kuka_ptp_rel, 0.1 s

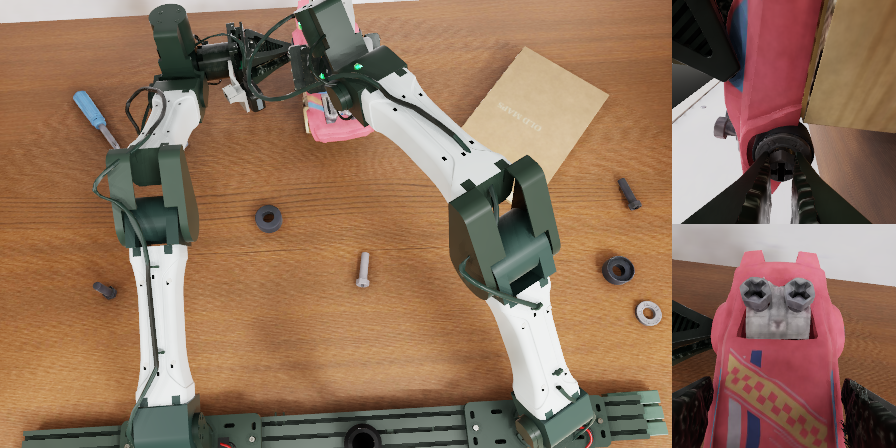R joints 29 134 117 -31 15 16, 556 16 145, 70 9 -71, 12 -99 0, 86. L joints 1 166 132 21 85 96, 603 93 99, 12 -99 -2, -12 0 -99, 18. Camera 16 28 886, 33 -1 -94, -5 -100 -1

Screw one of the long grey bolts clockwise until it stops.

R: GRIP(73.6)
L: PTP_REL {A1 -0.01, A2 -0.04, A3 0.12, A4 -0.91, A5 0.05, A6 0.13}
L: GRIP(16.8)
